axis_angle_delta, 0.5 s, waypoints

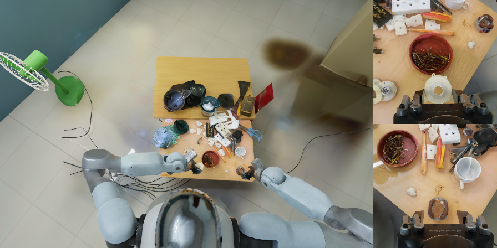R 289 -321 81, 25 18 -95, 59 -81 0, 62. L 300 -54 72, 10 -40 -91, -79 -59 17, 51. Camera 76 6 1354, 36 2 -93, 4 -100 0

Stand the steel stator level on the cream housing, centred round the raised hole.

right position: -0.7 -0.1 -0.2; rotation: -0.24 0.84 0.48 0.2; gripper: 6.0
left position: 0.9 7.4 -2.6; rotation: 1.00 0.05 0.07 17.4; gripper: 4.0
